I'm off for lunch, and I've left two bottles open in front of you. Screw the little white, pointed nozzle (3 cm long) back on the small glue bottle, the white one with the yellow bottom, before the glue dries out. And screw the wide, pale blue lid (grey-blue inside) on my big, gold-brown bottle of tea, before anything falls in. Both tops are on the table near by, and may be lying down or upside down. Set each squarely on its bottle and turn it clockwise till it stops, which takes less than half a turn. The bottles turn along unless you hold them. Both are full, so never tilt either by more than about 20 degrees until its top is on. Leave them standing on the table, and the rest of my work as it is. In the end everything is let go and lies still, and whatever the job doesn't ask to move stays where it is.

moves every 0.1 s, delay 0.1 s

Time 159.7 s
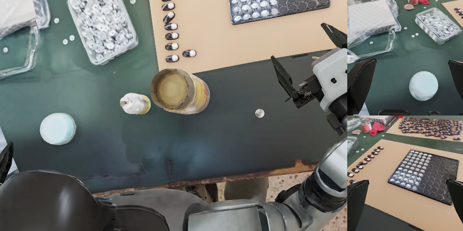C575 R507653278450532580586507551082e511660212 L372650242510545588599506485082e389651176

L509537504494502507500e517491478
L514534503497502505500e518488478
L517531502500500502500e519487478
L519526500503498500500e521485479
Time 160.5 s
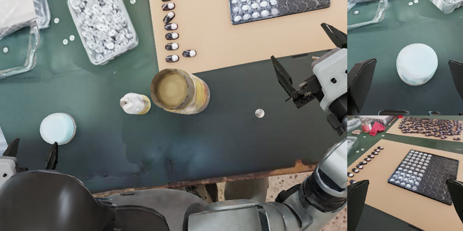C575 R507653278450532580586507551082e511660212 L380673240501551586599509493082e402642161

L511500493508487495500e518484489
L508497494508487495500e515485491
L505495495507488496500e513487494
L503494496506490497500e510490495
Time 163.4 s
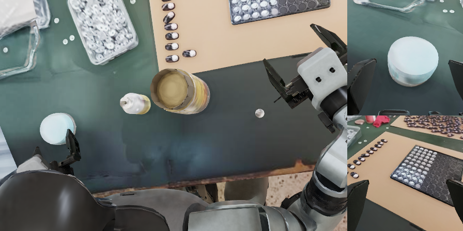C575 R504655277448537577583500556082e513659209 L383681242457541581588499547082e415647162

R492503500502496495500 L500513508498490500500
R491503500502496494500 L498512510498492500500
R493502500502497495500 L498508508499495500500
R492502499502497495500 L497508508498497500500
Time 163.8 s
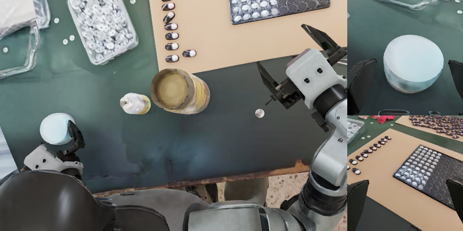C575 R501657277446539575580495560082e513658208 L381685245447541574581499558082e416654166

R492503499503496495500e502498494 L496508509499497501500
R490504498503495495500e501498493 L494508512
R489504498504494495500 L492509511
R488503498505493496500 L495506507
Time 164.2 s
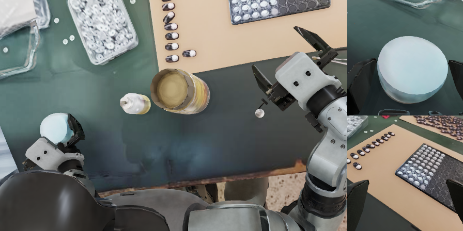C575 R498658277445541573577489563082e513658206 L380687249445541572579499561082e416657170

R488503498505494495500 L498503504
R490503497505494496500 L501501502e494500500
R490503496505494497500 L501500502e494500500
R490502495506493497500 L503499503500501500460
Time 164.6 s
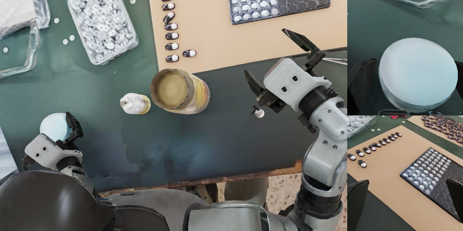C575 R495660276442539571571483568082e512659205 L378688249443541571579502562082e415659172

R490503494505493498500 L504500503500501499460
R491502494505493498500 L503500503500501499460
R492501494505494499500 L504499503500502499460
R493500493505494500500 L503499503501502500460
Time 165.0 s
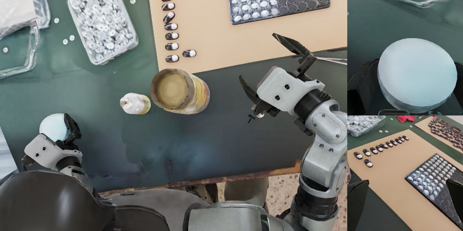C575 R492661274437537569566477572082e510659203 L378689249443542571578501562073e414659171

R493500493504494501500 L503499503
R494499494504495501500 L505494505501503500490
R494497495503495502500e503496494 L507489507501505499490
R495497495503496502500e505495494 L508484508501506499490
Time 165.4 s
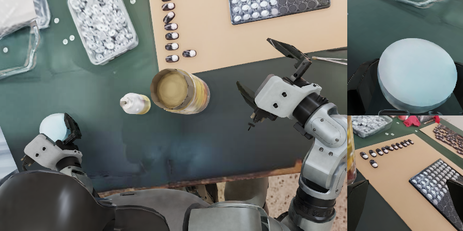C575 R491662272434534566561474575082e509659201 L378688250445542572579501561073e413658171

R495497496502496502500 L507486507501505499490
R496496496503497502500 L510489509501507499490
R496497496503497502500 L512491511502510499490
R496497495502497502500 L514491513502512499490e484497500
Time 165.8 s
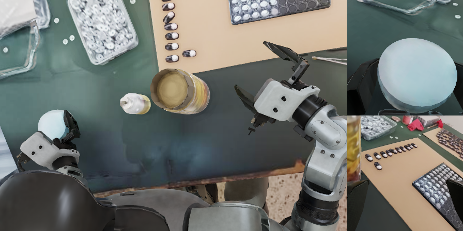C575 R490661270431532565559473576082e510658200 L381684252450542576583500555073e411658171

R497498496502497502500 L513492512502511499490e484497500
R497497496502497502500 L514492512502510499490
R497496495502496502500e505495496 L515492512503510498490
R497496494502496502500e506494496 L517491513503512498490
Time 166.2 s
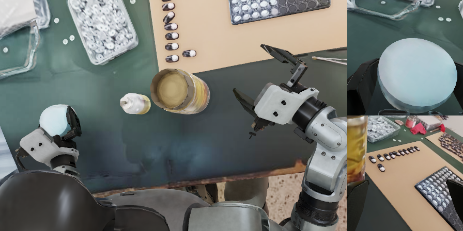C575 R489661269428530563557473578082e510658199 L384681255459541582589498545073e406657171

R496495495502496503500 L517491513502513498490
R497495497502498503500 L512492510502509499490
R498496497501498502500 L511492510502509499490
R498496495501497502500 L513492510502510499490e484497504
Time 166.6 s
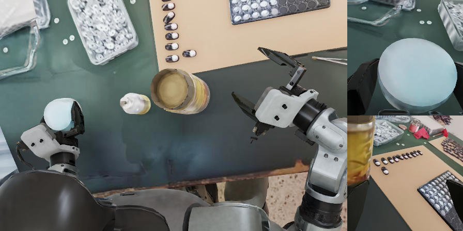C575 R488660268426528561554473579082e511657198 L388679258470540587594496534073e403656172

R497496495501496503500 L515490512502512499490e480496506
R498495495501496503500e506494497 L515490512503511499490
R499496496501498502500e507493496 L513492510503508498490
R498495496501498502500 L513492509502509499490
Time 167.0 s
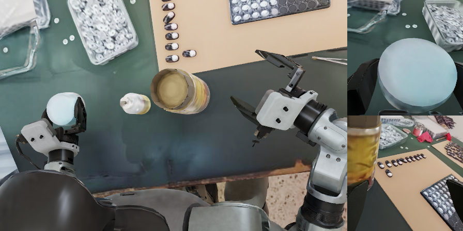C575 R488660266423526558552473581082e512656198 L392677261481539590597495523073e398655173

R497494497502498503500 L514491509502510499490
R497494496501497503500 L515490510502511500490
R498495495501496503500 L515490510502511500490e483495509
R499495496501497502500 L512492508502509500490e483494508
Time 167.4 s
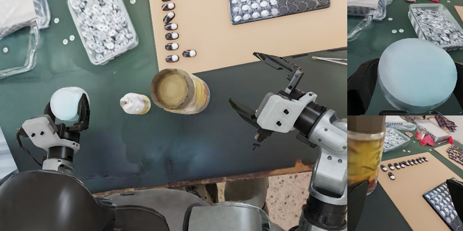C575 R487659265421524556550474583082e513655197 L397674264491537592599493512073e395655175

R499495496501497502500e507493498 L513491508502509499490
R499494496500497502500e509492497 L513491509502509498490
R498494496500497503500 L515490509502511499490
R498494496500498504500 L514490508501511500490
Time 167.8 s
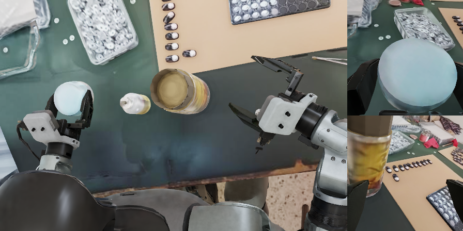C575 R487658263418523552547475585082e515653197 L401671266502536593600492501073e389653178

R499495497501498503500 L512491507501509500490
R499495496500497502500 L513490507501509500490
R499495496500497502500e507493499 L513490507502509500490
R499494496500497502500e508491498 L514489507502511500490e485492513
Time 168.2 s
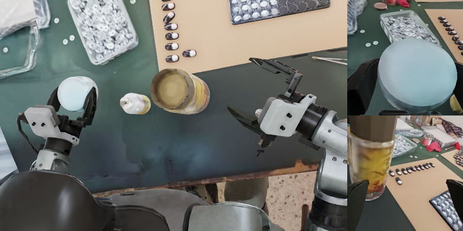C575 R486657262416521550545477586082e515653196 L405669268512535593599491490073e386653181

R498494497500498503500 L514489507502511500490e484491514
R498494498500498503500 L513489507501509500490
R499494497500498503500 L514490507501508499490
R499494497499498502500 L514490505501509500490
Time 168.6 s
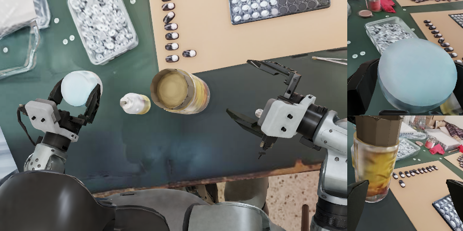C575 R485656261414520547543478588082e517651196 L410665270523534591597492478072e382650185

R499495496499498503500 L514490505501510500490
R499495497499497502500 L514489505501511501490
R499494497499497502500e507491499 L513489506501510501490
R499494497499498502500e509490499 L512490505501509501490
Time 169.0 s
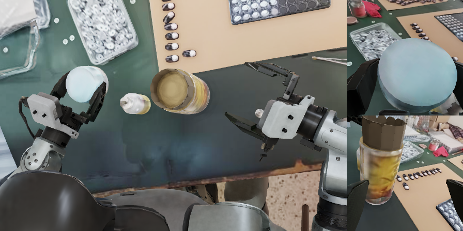C575 R485655260412519544540480589082e518650196 L415662271534533588594491467072e379649190

R498494497499498503500 L512489504501509501490e490490514
R498493498500498503500 L513490503500509501490e489488515
R498494498499498502500 L513488504501509500490
R499494497499498502500 L513487505501509499490
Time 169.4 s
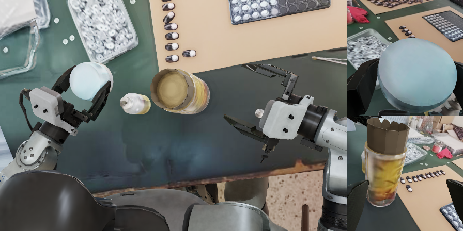C575 R484653259411518541538483591082e520648196 L419659272543533584590493457072e376646195

R499495498 L508492504501506500490
R499495498499499502500 L508493502500506501490
R499495498499498502500e506492500 L509491502501507501490
R498495498e507491501 L511488503501509502490
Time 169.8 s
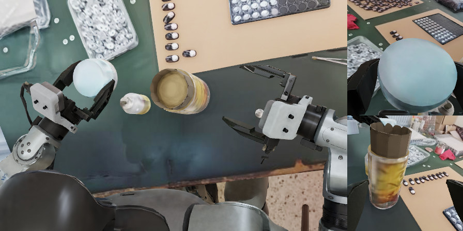C575 R484653258410518539536485592082e521647196 L423655273550531580586492449072e374645199

R498495498499498502500 L511488503501509502490
R498494499499499502500 L511489502500509502490
R499495499 L508492502500506501490
R499496499499499502500 L507492501500506501490
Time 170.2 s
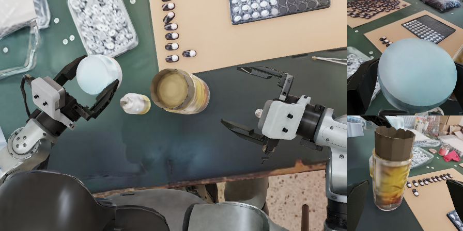C575 R483652257408517536534487593082e523645197 L428651273559531575580494440072e373643204

R499495499499499502500 L508490501501507501490
R498495499498498502500 L510487502501508501490
R498495498498498502500 L510487502501508501490
R498495498498498502500 L510488502500508502490
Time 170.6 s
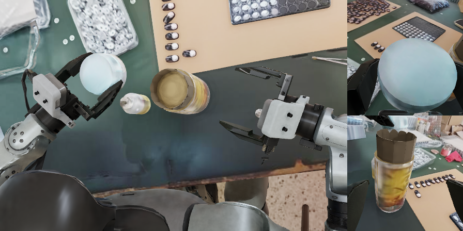C575 R482651257408517534533489594082e523644197 L431648273565531569574494433072e372641208

R498496498 L507492501500506502490
R498496499499498501500 L507491501500506502490
R498496499e505493502 L508490500501506502490
R498497499499498501500e505493501 L509486501501507502490
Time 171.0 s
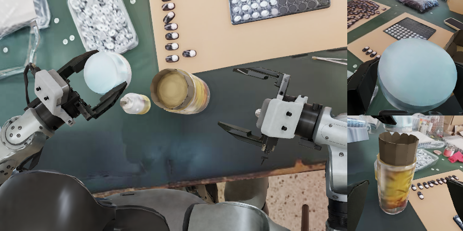C575 R482650256407517532531491595082e524644197 L435645272571531563568495427072e372639212

R498496499 L509487500501508501490
R498496500499500502500 L509488500500508501490
R498496500 L507489501501506501490
R498496500499499502500 L509490500501506502490
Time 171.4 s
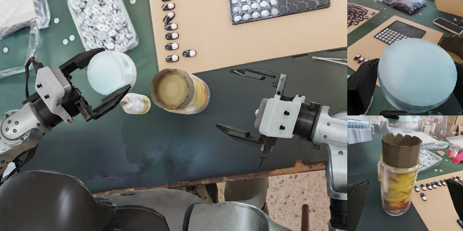C575 R481650256406517530529493595082e525642198 L439641271577532556560496420072e373637217

R498497500 L510490500501507502490
R498498500499499502500 L512489499501508502490
R498498500 L511490499500507502490
R498497500499499501500 L510490499500506501490
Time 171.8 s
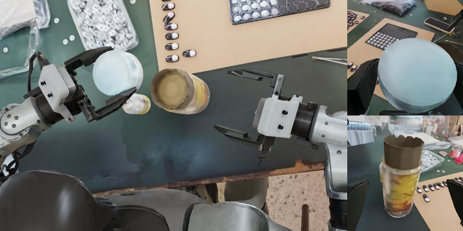C575 R480650256406516529528495596082e525642198 L444638270581533548552498414072e374635222

R498497500498500501500 L510492498500506502490
R497497500 L512493498500507502490
R497497500499499502500 L513493497501508503490
R497497500 L513493497500508502490
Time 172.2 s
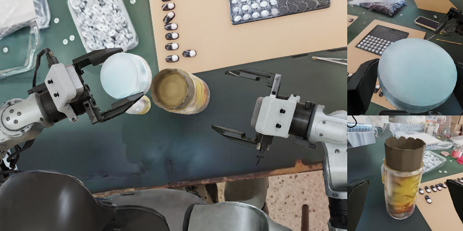C575 R479650255405516528527497596082e525642199 L448636268585534540544498410072e376633227

R497497499499499501500 L512493498501507502490
R498498500 L513494497500507503490
R497498500499500501500 L513495497501507503490
R497499501 L512496497500507503490
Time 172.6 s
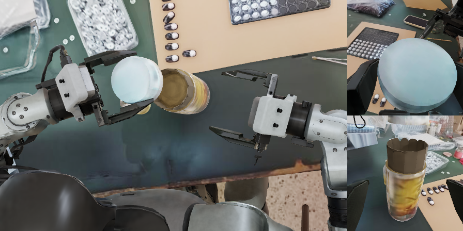C575 R478650255405516526526498597082e525642199 L453635266588537531534499406072e378632233

R497499500 L511496498501506503490
R497498501500501501500 L510494500502505503490
R498498501 L509495500502504502490
R499499501 L507495501502503502490
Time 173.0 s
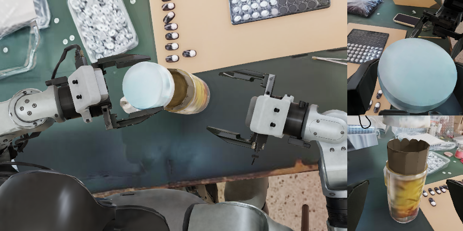C575 R477650255405515526526499596082e525642199 L458634263589539523525498403072e381631237

R498500501500501501500 L506496501502503502490
R498500501 L506496502502503502490
R497500501500501501500 L505497502502502501490
R497499501 L505497503503502501490e508501508
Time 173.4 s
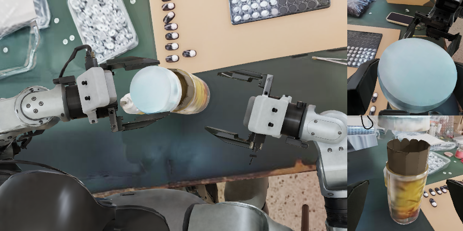C575 R476650255405515527527500596082e525642199 L461635261590541517520497402072e383631239

R497499501 L504497503503502501490e508501507
R498499501500501501500 L503496504503501502490
R498499501 L502496506503500502490
L502495504503500501490
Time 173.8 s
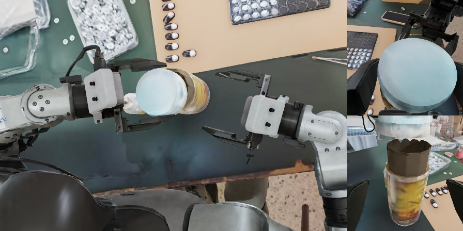C575 R475650255405514527527500596082e525642199 L462636260590542513516497401072e385632241

R498500501 L501496505
R497500501500501501500 L500495505503499500490
R496500501 L500495505503499500490
R496500501499502501500 L500494505503499500490
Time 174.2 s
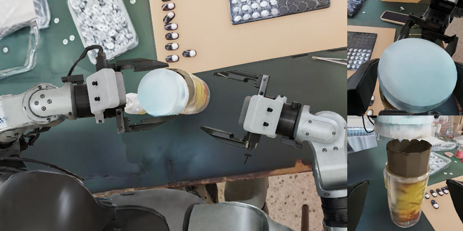C575 R474651255405514527528501596082e525643199 L463636260590542513515497401072e386632241

R497500501 L500494505503499500490
R497500501 L500494505503499500490
R496500501 L500494505503499500490
R496501501500501501500 L500494505503499500490
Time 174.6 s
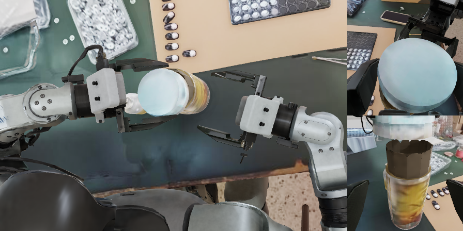C575 R473651255405514528529502596082e524643199 L463636260590542513515497401072e386632241

R496501501 L500494505503499500490
R497500501500502501500 L500495504
R498499501 L500497502
L500498501
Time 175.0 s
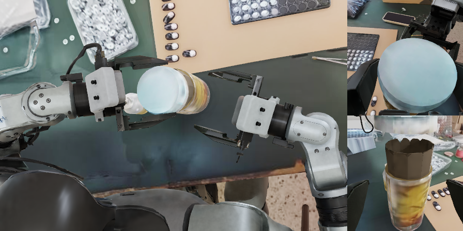C575 R472652255405513529530502595082e524644199 L463635261590542514516499401072e386631242

L500498501
L500498501
L500498501
L500498501
L500498501
L500498501
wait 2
